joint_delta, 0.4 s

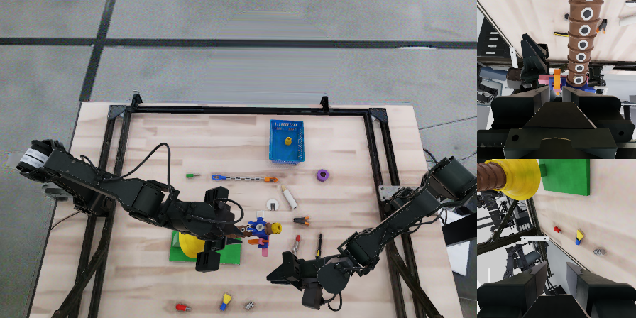R joints 39 98 44 24 26 -63, -213 -63 127, -14 89 -44, -16 -46 -88, 22. L joints -20 90 75 -26 -9 -12, -134 29 248, -11 -77 -63, 99 -9 -7, 15. Camera -296 25 1045, 42 0 -91, 1 -100 0

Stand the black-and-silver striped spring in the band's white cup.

R492539497541454661501 L500500500500500500499
